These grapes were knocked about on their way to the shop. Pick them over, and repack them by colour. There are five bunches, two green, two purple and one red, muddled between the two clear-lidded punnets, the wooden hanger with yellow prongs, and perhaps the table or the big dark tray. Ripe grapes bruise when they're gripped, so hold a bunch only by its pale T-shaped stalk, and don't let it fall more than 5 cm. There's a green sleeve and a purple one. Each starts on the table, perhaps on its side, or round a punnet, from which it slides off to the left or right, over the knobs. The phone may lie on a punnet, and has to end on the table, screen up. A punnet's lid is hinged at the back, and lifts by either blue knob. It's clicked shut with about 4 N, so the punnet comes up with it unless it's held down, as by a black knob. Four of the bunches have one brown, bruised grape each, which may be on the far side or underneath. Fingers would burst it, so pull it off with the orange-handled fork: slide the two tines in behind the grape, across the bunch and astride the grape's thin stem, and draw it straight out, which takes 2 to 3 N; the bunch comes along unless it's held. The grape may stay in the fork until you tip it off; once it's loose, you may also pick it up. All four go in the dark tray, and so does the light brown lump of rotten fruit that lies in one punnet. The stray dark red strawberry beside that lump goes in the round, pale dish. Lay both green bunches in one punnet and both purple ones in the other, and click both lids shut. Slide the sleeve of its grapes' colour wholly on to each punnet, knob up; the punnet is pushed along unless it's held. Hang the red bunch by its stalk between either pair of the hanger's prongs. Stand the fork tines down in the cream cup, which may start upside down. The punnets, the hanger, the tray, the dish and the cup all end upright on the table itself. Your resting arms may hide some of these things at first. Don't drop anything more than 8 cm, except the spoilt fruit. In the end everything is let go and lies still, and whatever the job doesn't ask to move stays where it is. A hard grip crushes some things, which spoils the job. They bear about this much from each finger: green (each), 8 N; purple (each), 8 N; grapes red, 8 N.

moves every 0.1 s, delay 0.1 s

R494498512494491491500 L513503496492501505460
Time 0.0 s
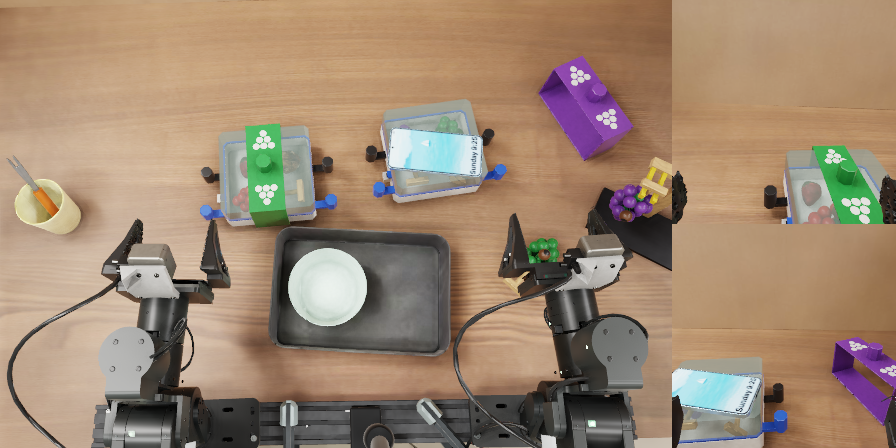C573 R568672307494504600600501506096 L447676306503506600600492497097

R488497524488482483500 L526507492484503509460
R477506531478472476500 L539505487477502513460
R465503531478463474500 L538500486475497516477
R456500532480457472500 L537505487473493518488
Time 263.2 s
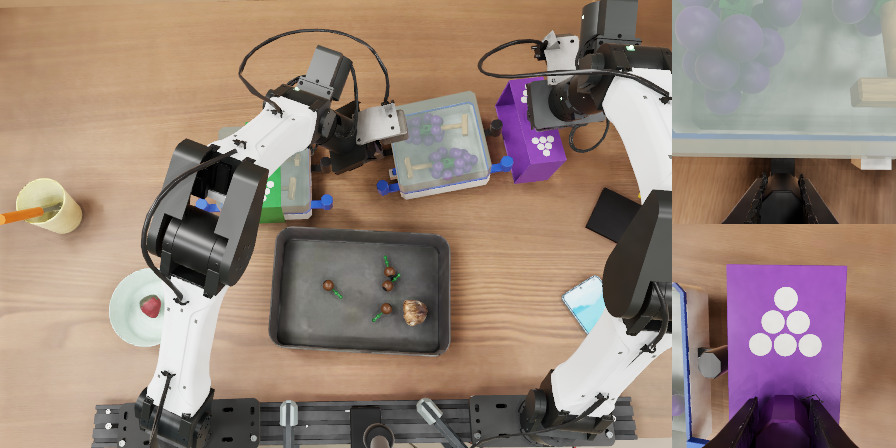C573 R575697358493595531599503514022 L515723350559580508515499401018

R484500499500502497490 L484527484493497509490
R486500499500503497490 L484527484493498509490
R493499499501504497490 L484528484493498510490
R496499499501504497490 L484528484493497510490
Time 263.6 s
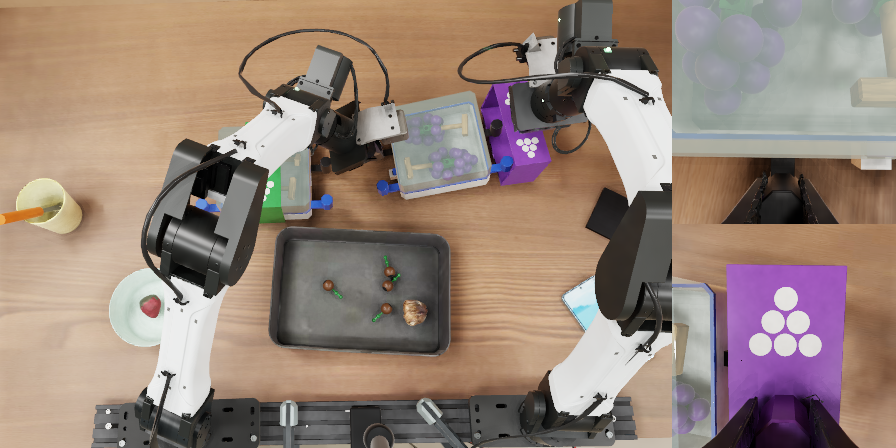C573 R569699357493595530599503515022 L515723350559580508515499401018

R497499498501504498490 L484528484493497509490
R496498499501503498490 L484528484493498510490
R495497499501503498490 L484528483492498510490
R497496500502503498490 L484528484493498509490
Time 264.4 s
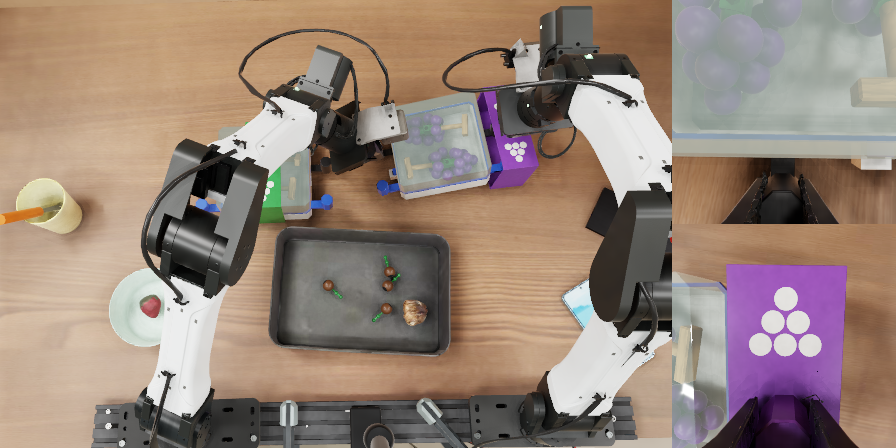C573 R566701357493595530599503514022 L515723350559580508515499401018

R504495500 L484528484493498509490
R503495500 L484527484493498509490
R503495500 L484527484493497510490
R503495500 L484528484493498510490
R503495500 L484528484493498509490
R502495500 L484528484493498509490
R501495500 L484527484493498510490
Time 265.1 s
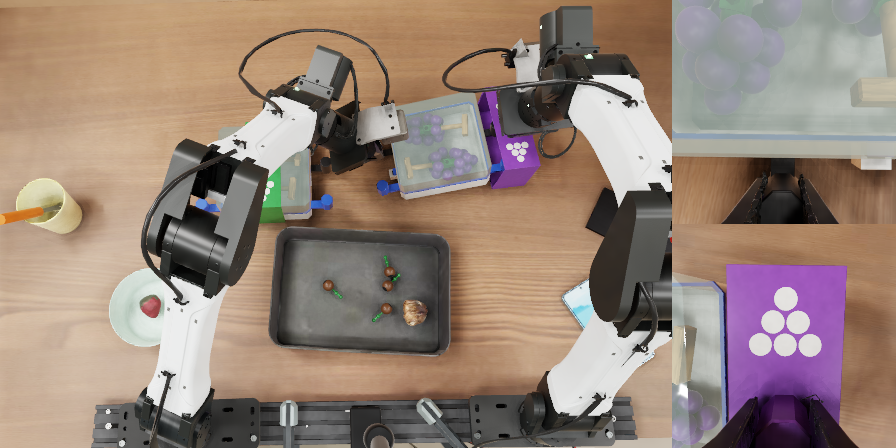C573 R567701357495595530599501514022 L515723350559580508515499401018

R500495500 L484528484493498510490
R500495500 L484528484493498509490
R500496500 L484527484493498509490
R500496500 L484528484493498510490
R500496500 L484528484493498510490
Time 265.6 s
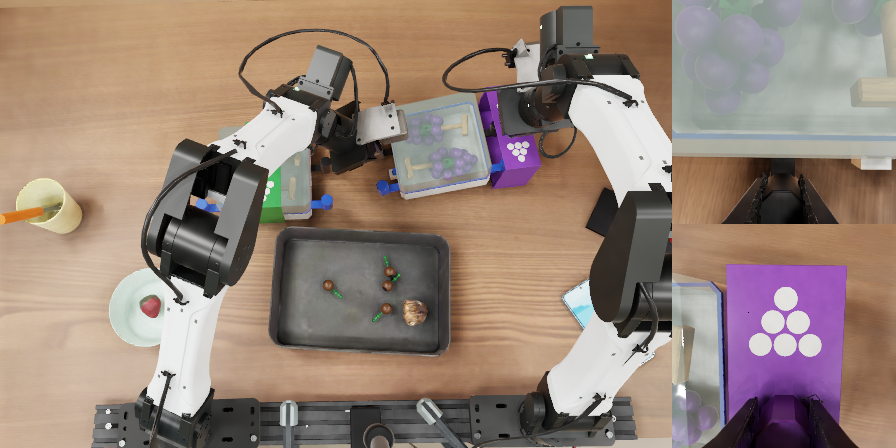C573 R567701357495595530599501514022 L515723350559580508515499401018

R500498500 L484528484493498509490
L484528484493498509490
L484528484493498510490
L484528484493498510490
R490502498500500503490 L484528484493498509490
R481504497500500507490 L484527484493498509490
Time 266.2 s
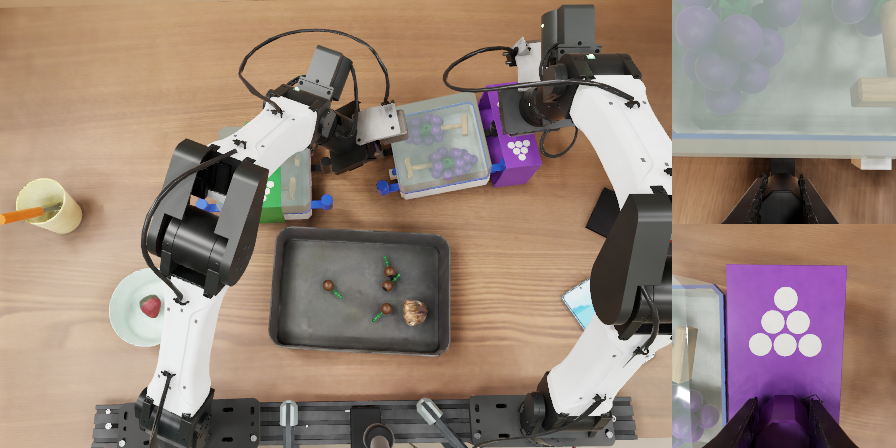C573 R567700357495595530599501513022 L515723350559580508515499401018

R487504498500500505490 L484527484493497510490
R495502502500500502490 L484528484493498510490
R500500503 L484528484493498509490
R500499503 L484528484493498509490
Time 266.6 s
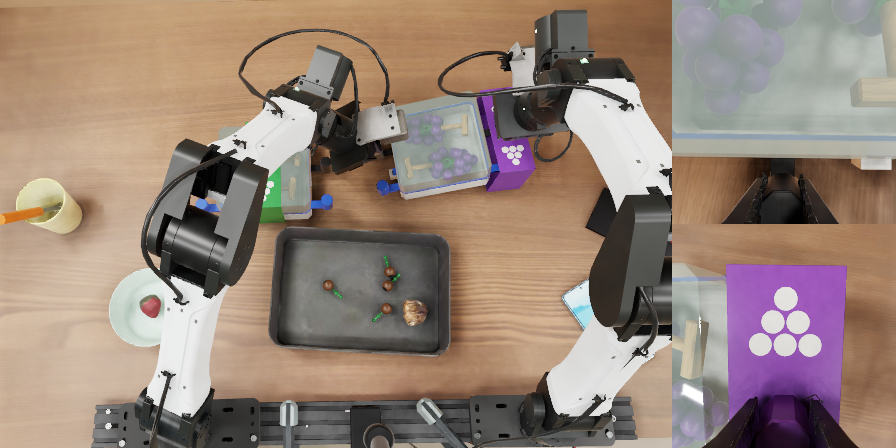C573 R565701356494595530599502513022 L515723350559580508515499401018

R496489505502500501490 L484528484493497510490
R492479507503501501490 L484528484493498510490
R493474508504501501490 L484528484493498510490
R491472510505500501490 L484528484493498509490
R493483508504499501490 L484527484493497509490
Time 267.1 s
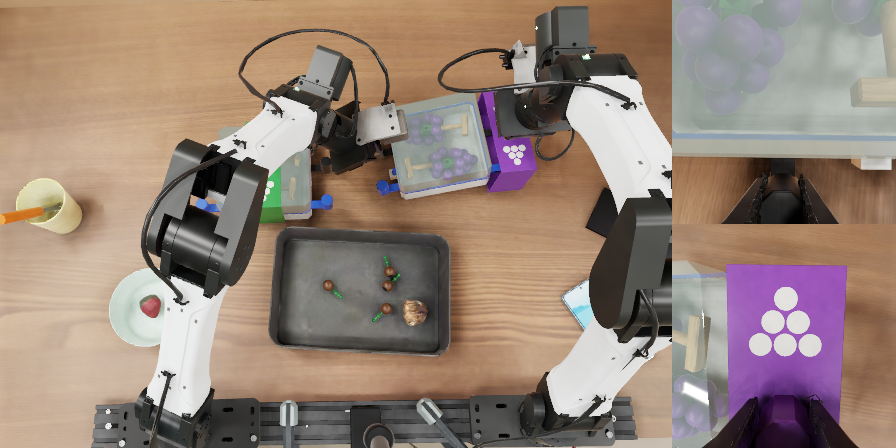C573 R565698355495596529599501512022 L515723350560580508515499401018

R496494506502498502490 L484528484493498510490
R491495505502499500490 L484528484493498510490
R486495504503500499490 L485527484493498509490
R480496503503500497490 L485527484493498509490
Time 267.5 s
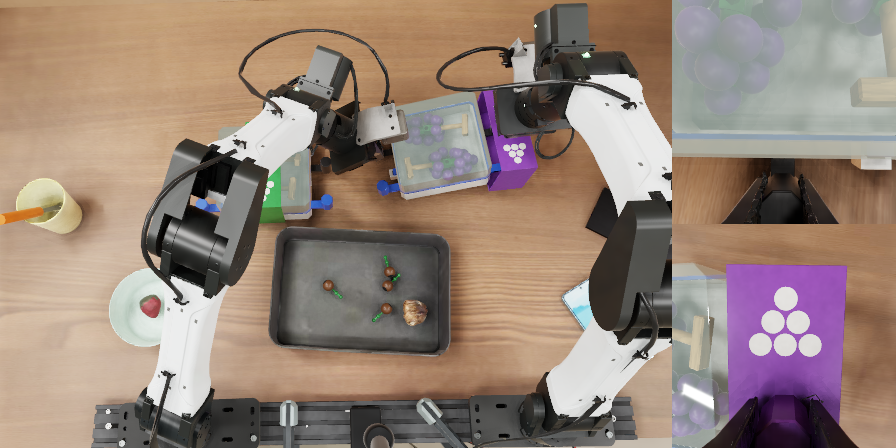C573 R565698355497596529599499512022 L515723350560580508515499401018

R476498502503500496490 L485527484493498509490
R479498501503500498490 L485527484493498509490
R480501499501499499490 L485526484493497509490
R480503498500499499490 L485526484493497509490
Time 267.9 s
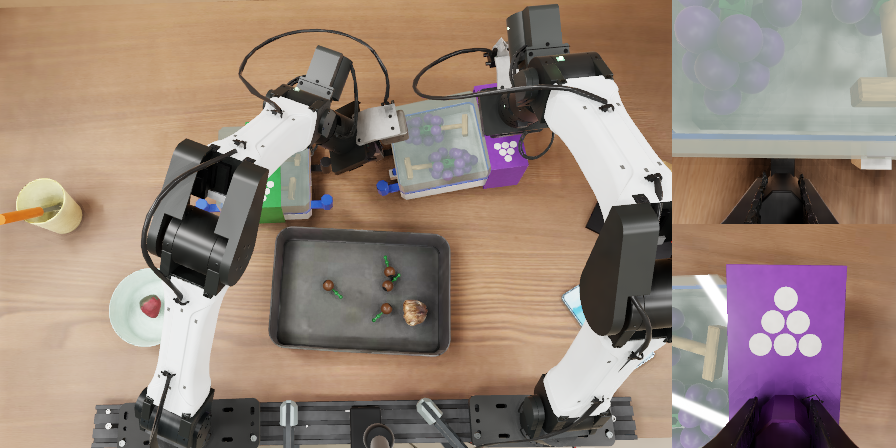C573 R561698356505595531599491511022 L515723350560580508514499401018

R479504497 L485526484493497509490
R478506497500498500490 L485527484493497509490
R480507497 L485527484493497509490
R487503499 L485527484493497509490
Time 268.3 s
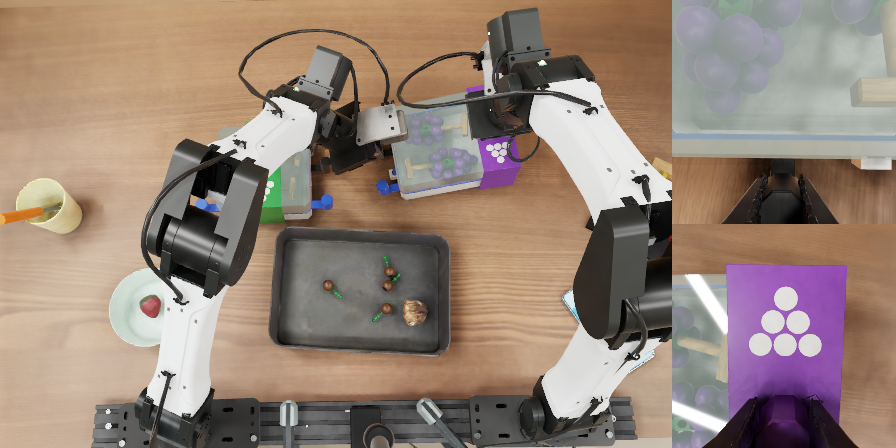C573 R557699355508594532598487512022 L515723350560580508514499401018

R495498500499499503490 L485527484492497509490
R496498501499499503490 L485526484492497509490
R496498501499499503490 L485526484493497509490
R495498502500499503490 L485526484493497509490
R494498502500499503490 L485526484493497509490
R494498502500499503490 L485526484493497509490
R495498501499499503490 L485527484492497509490
R495498502500499503490 L485526484493497509490
R495498502500499503490 L485526484493497509490
R494498502500499503490 L485527484493497509490
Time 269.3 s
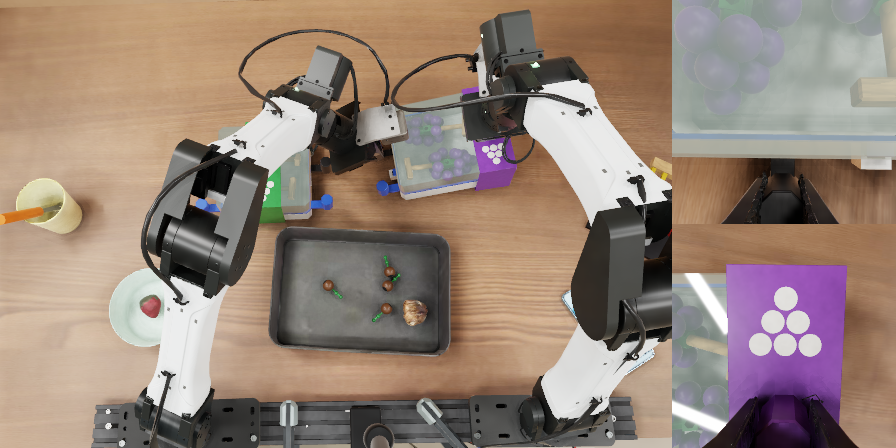C573 R557699355508594532598487513022 L515723350560580508514499401018

R484504500500499501490 L485526484493497509490
R473511499500499499490 L485526485493497509490
R467512497 L485527485493497510490
R463513497 L485526485493497510490
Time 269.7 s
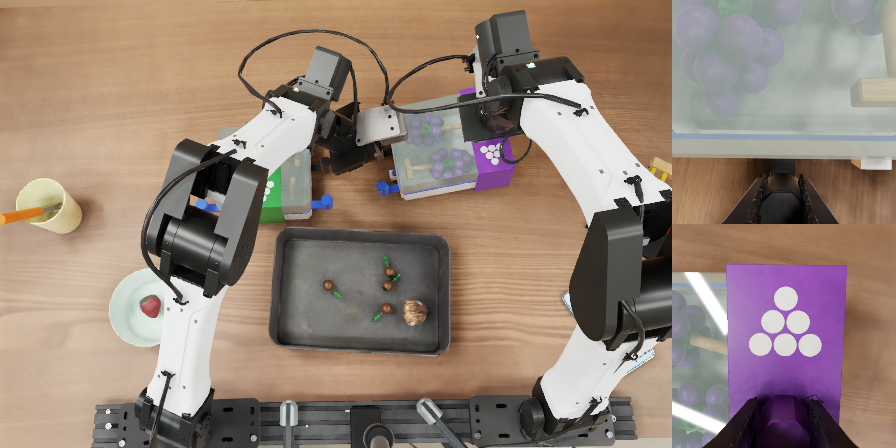C573 R552699354509594532598486514022 L515723349560580507514498401018

R468509501501502501490 L485526485493497510490
R469506504502501501490 L485526485493497509490
R466506504 L485526486493497509490
R465506504502501502490 L485526485493497509490
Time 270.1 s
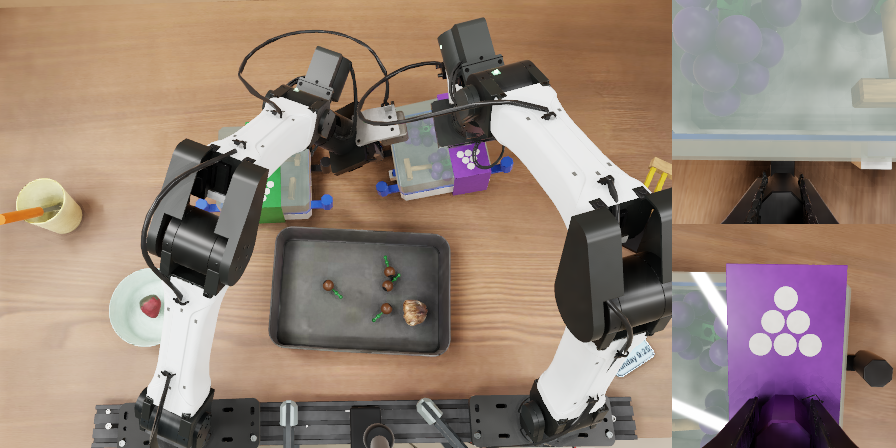C573 R545701353510594532598485514022 L515723349560580507514499401018

R478504502501501503490 L485526486493497509490
R492503501500500503490 L485526486493497509490
R499502502501500506490 L489516489494497511490
R503502502501499509490 L493507493496497513490
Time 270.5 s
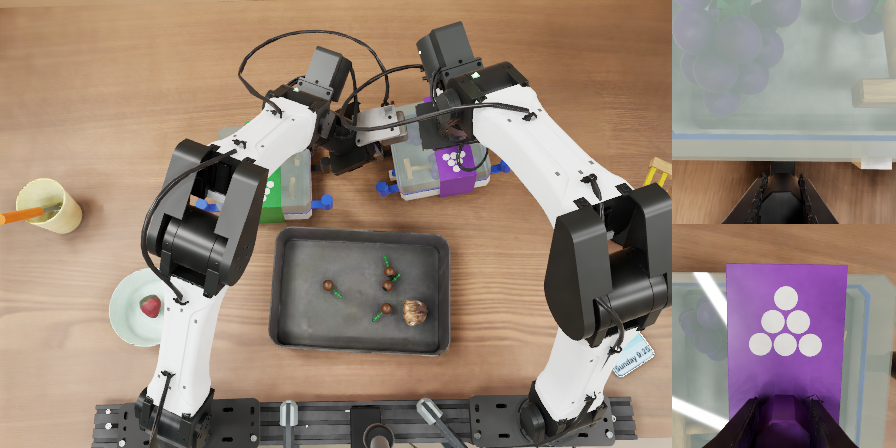C573 R542701353509594532598486514022 L515723349559580507514498401018

R504503502501499510490 L496504495497497515490
R506502501501499509490 L498503498498498514490
R507503501501499507490 L500499500499499511490
R508504501501500505490 L500496501500500509490
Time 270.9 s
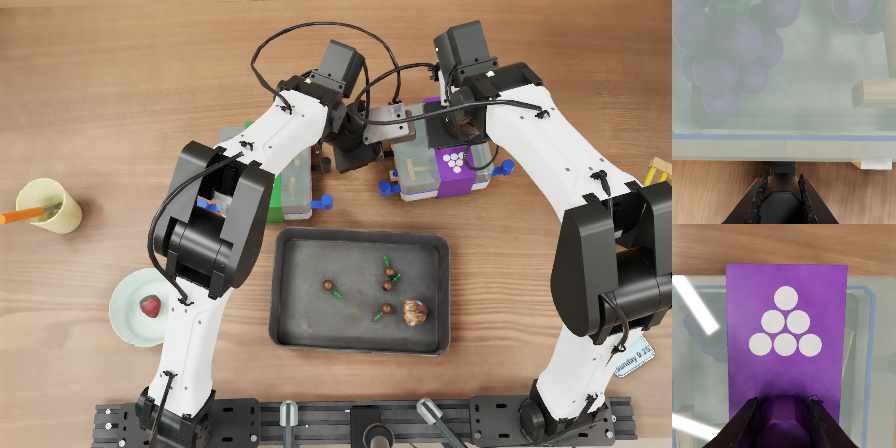C573 R543703353499596529599497514022 L515722349549587506515498401018

R507503501501500503490 L500498501500500506490
R506503500 L499499500500500504490
R505502500
R505502500
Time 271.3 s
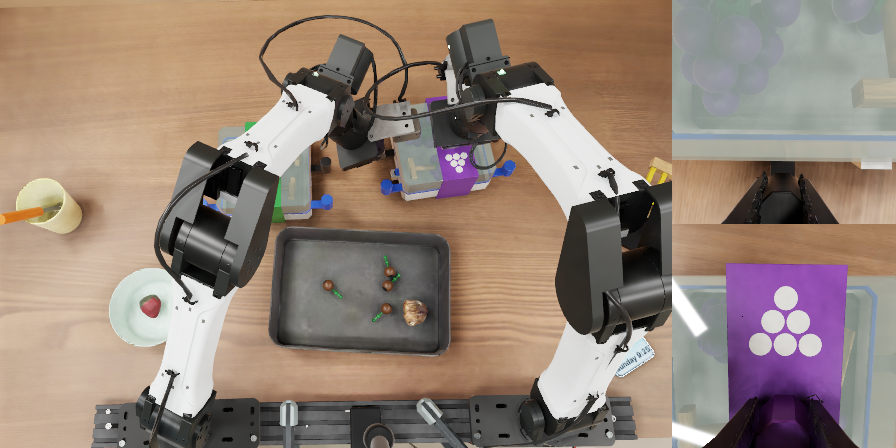C573 R543704353496596529599500514022 L515721349547588505516497401018

R505502500502501499525 L499500500501500502523
R504502500502501499525 L499500500501500502523
R506503499501501498515 L499499501501500502516
R507505497499501497500 L498494504
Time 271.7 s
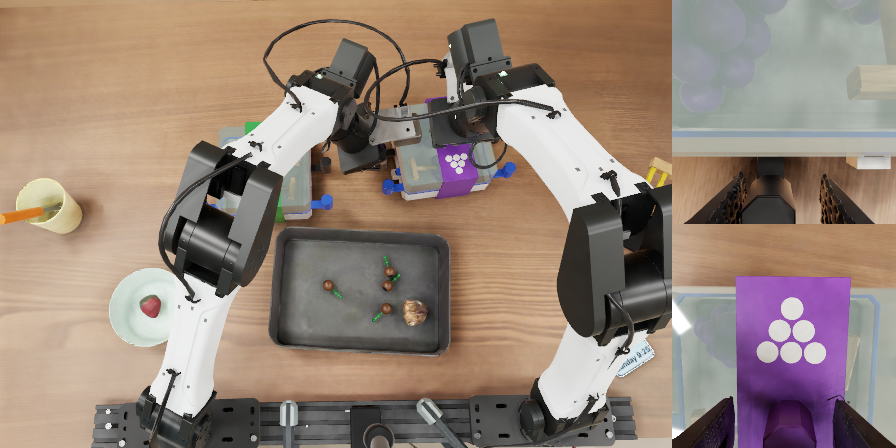C573 R543703354494595531599502515045 L515723347544590503516495401040

R507506498499501497500 L499492505503500500500
R505504499 L500492505503500499500
R504496500 L499484506504500498500
R502489503502500498500 L498477507505500498500
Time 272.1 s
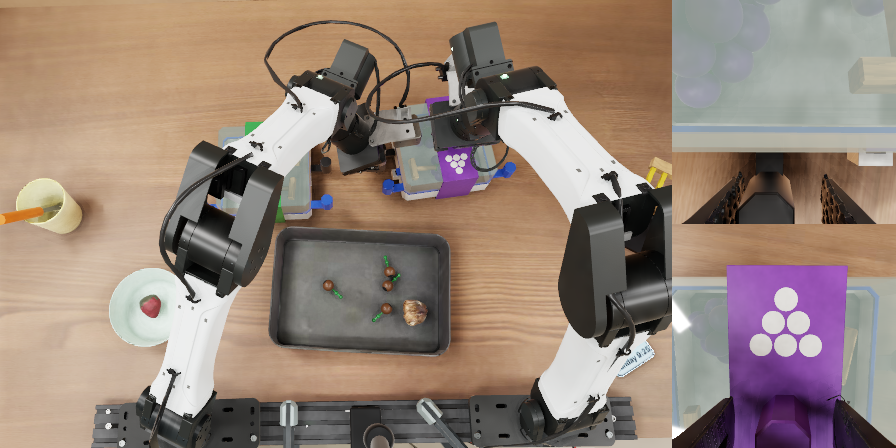C573 R543704353494595530599502514045 L514723347543590503516496401040

R502483501501500499500 L496473505503500498500
R502478500 L494468503502500499500
R501466502 L494454505504501498500
R500455505504500500500 L492442508506501497500
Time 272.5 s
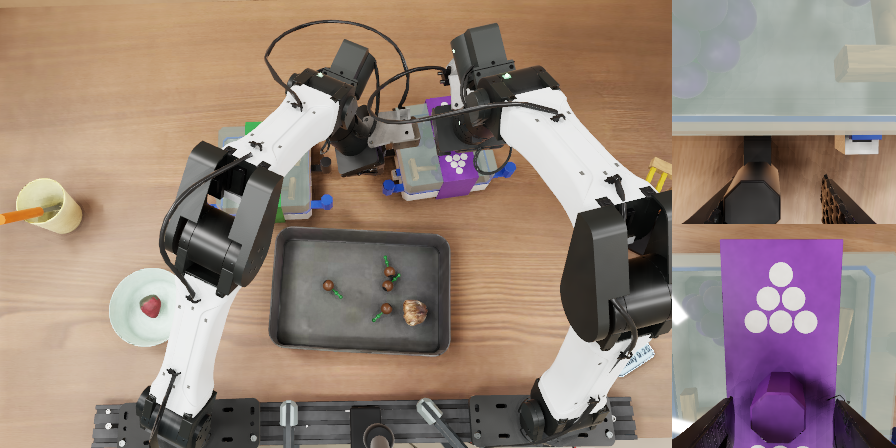C573 R544702350496596526599501514045 L513722345541591499516491402040

R499461509505500500500 L495447510508501496500
R499473511506500500500 L498459512509501495500
R500486508504500499500 L499473509506501496500
R500492506 L498481506504501497500
